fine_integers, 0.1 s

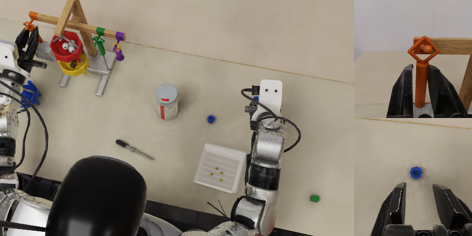R 396 -218 50, 67 10 -73, 16 -99 0, 29. L 404 323 169, 100 -2 7, -2 -100 1, 12. Camera -22 -115 992, 34 8 -94, 24 -97 0
39636,-21778,5001,-28662,-2270,-11219,2911,40431,32303,16882,21334,-165,22772,1197

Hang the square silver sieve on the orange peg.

39637,-21784,5002,-28652,-2270,-11213,3050,40860,32301,16463,21277,-222,22781,0
